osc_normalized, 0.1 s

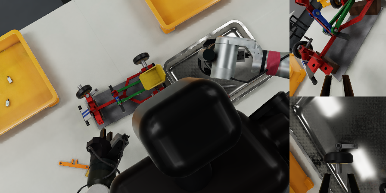R 279 -320 72, 25 -15 -96, -84 46 -29, 26. L 234 124 84, 72 -45 -53, -70 -47 -54, 16. Camera 89 63 1285, 15 -9 -98, -53 -85 0

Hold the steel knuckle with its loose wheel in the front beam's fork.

[0.009, -0.003, -0.032, 0.000, 0.000, 0.000, -0.07, 0.000, 0.000, 0.000, 0.000, 0.000, 0.000, 0.37]
